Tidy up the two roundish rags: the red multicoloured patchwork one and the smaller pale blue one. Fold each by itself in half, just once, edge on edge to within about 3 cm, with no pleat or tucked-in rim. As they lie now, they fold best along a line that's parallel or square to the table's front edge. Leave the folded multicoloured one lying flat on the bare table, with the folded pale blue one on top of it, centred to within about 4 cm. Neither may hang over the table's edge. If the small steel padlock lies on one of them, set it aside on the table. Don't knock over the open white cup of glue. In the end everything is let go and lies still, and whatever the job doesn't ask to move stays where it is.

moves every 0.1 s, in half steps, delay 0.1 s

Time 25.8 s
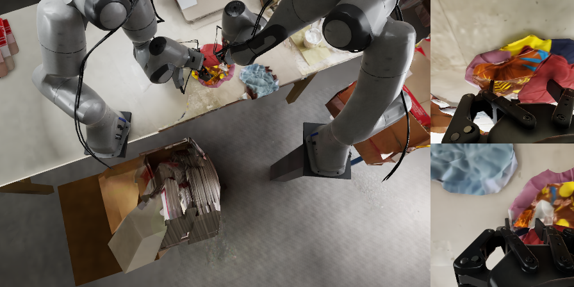C578 R516790409500600500407500463046e588645361 L494790400551584520463500593088e423646375

R503502498
R503502498
R503502498
R503502498
R503502498500498500460
R503502498500498500460
R505502497500498500460
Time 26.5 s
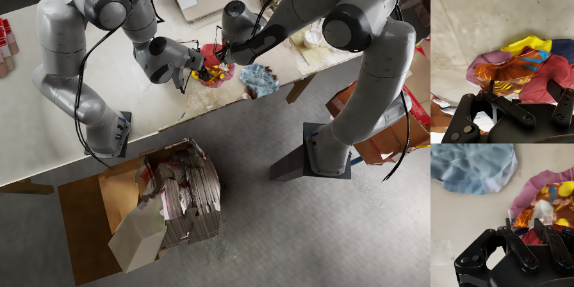C578 R517789409501600500407501463038e589645361 L494790400551584520463500593088e423646375

R500508490498498501467
R494508485497498502476
R486508480498498504485
R482508478498498504491
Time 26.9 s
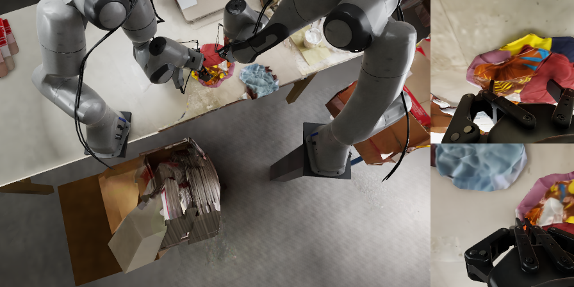C578 R519789411502600501407502464010e589645361 L493790400551584520463500593088e423646375

R482508478498498504491
R482506478496498505491
R482506478
R482506478
R482506478
R482506478
R482506478
R482506478
R482506478
R482506478
R482506478
R482506478
R482506478
R482506478
R482506478
R482506478
R482506478
R482506478
R482506478
R486476480496498508491
R490446482494498512491 L500498500
R492444481494498512491
R485416479493498517491
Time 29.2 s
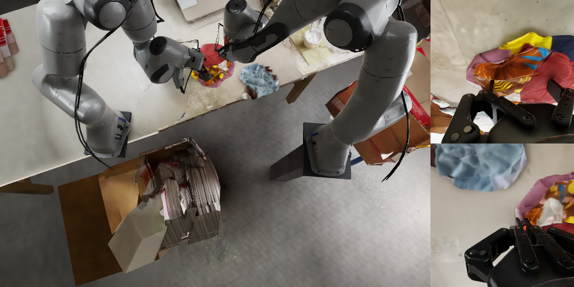C578 R519788412501600500407501464009e590645361 L494790400550584520463500593088e423646375

R479396473492498520491
R483404473494496516491
R473402465495496518491
R462406459494496519491
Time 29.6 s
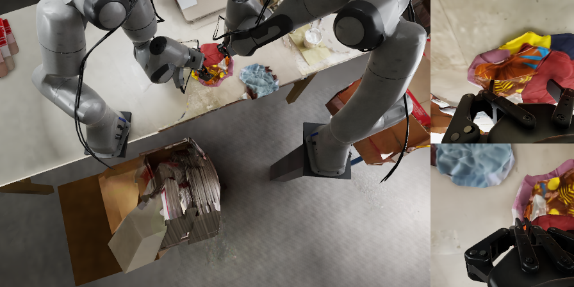C578 R516779411494600497407493464009e594641359 L494790400550584520463500593088e423646375

R467422460494496516491
R462430459496496512491
R460436460497496509491
R454440459497496509491
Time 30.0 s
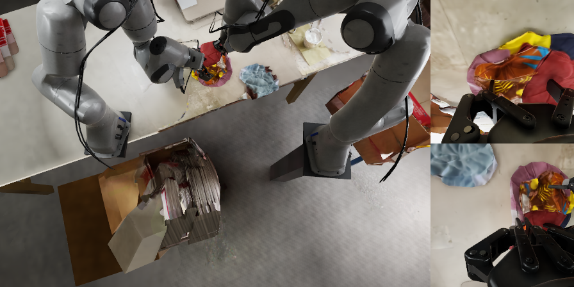C578 R510771408488599495407487464009e596638356 L494790400550584520463500593088e423646375

R464450466497498507491
R467456470
R468460471498498501491
R465462471
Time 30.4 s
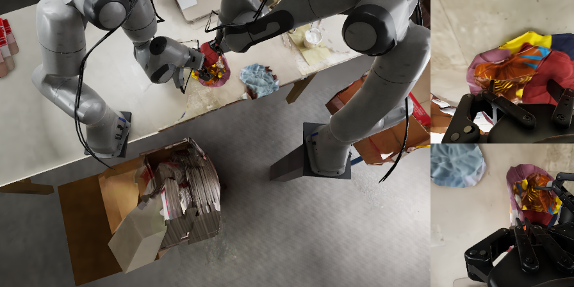C578 R505768406487599495408486463009e595638354 L494790400550584520463500593088e423646375

R465464471
R466468472
R470470474501500502491
R471472476
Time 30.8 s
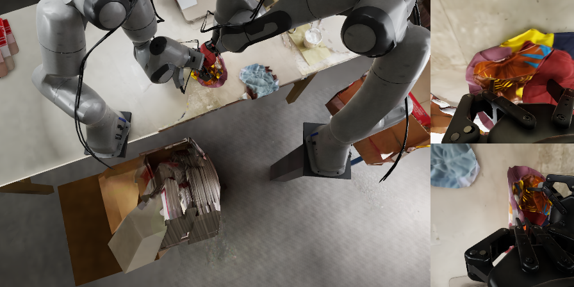C578 R502766404487599494408486463009e594638353 L494790400550584520463500593088e423646375

R471474476
R476476480
R481480484
R488482486
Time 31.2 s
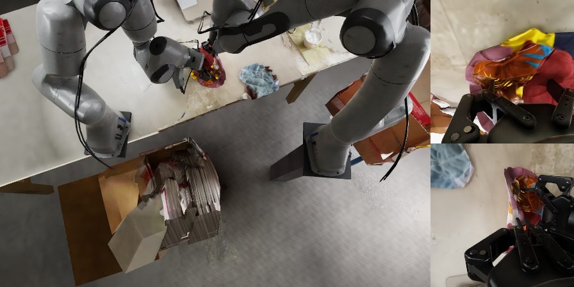C578 R499764403487599494408486463009e593638353 L494790400550584520463500593088e423646375

R489484488
R492484488
R492484488
R492486488
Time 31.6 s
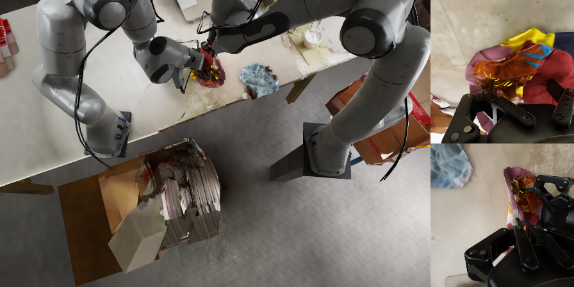C578 R498764402487599494408486463009e593638353 L494790400550584520463500593088e423646375

R496488491
R499488491
R503490493
R505494497
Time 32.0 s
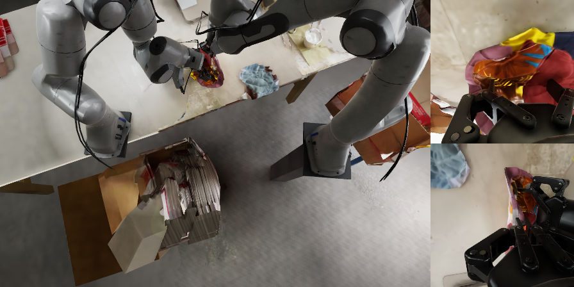C578 R497763401487599495408486463009e593638352 L494789400550584520463500593088e423646375

R506496498
R504498499
R504498499
R504500499
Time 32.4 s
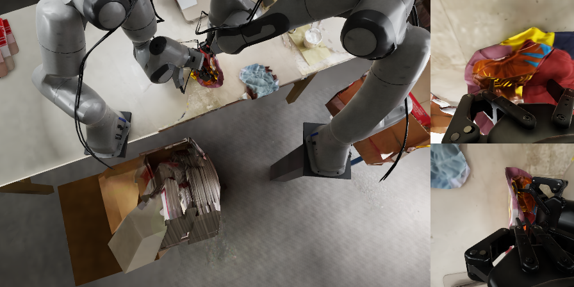C578 R497762401487599495408486462009e593637352 L494789400550584520463500593088e423646375

R504500499
hold
hold
hold
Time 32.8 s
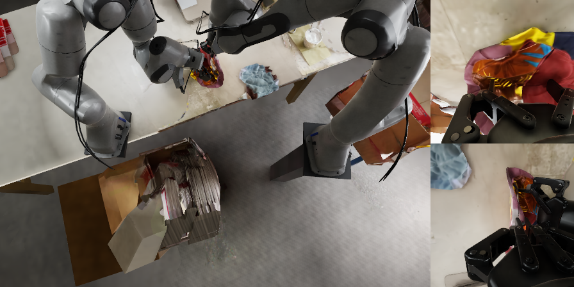C578 R498762401487599495408486463009e593637351 L494789400550584520463500593088e423646375

hold
hold
hold
hold
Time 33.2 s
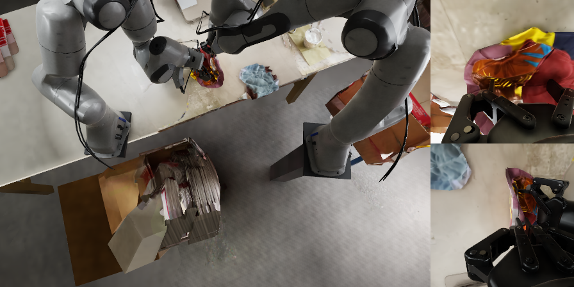C578 R498762401487599495408486463009e593637351 L494789400550584520463500593088e423646375

hold
hold
hold
hold
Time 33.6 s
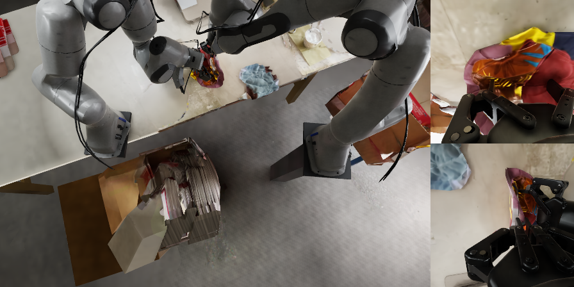C578 R498762401487599494408486463009e593637351 L494789400550584520463500593088e423646374

hold
L482476498500502500500
L463452496500504500500
L451436495498506501500
R497500499501500494491 L438432516499516506500
